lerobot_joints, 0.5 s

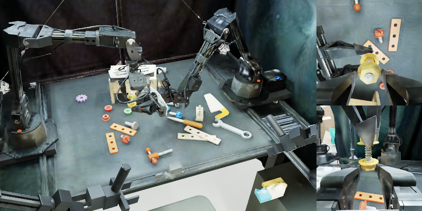R joints 8 30 32 0 -72 0, -85 85 151, -15 98 15, 99 16 0, 24. L joints -14 10 -5 2 88 77, -81 82 200, 4 4 -100, 3 100 4, 33. Camera -948 278 831, 75 -26 -61, -32 -95 0
{"right_j1.pos": 7.6, "right_j2.pos": 30.4, "right_j3.pos": 31.8, "right_j4.pos": 0.1, "right_j5.pos": -72.3, "right_j6.pos": 0.3, "right_grip.pos": 41, "left_j1.pos": -14.0, "left_j2.pos": 10.1, "left_j3.pos": -5.1, "left_j4.pos": 1.5, "left_j5.pos": 87.7, "left_j6.pos": 76.9, "left_grip.pos": 56}

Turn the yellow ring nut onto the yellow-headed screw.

{"right_j1.pos": 7.7, "right_j2.pos": 30.4, "right_j3.pos": 31.8, "right_j4.pos": 0.1, "right_j5.pos": -72.3, "right_j6.pos": 0.3, "right_grip.pos": 24, "left_j1.pos": -13.5, "left_j2.pos": 8.5, "left_j3.pos": -3.2, "left_j4.pos": 1.3, "left_j5.pos": 86.8, "left_j6.pos": 148.6, "left_grip.pos": 0}
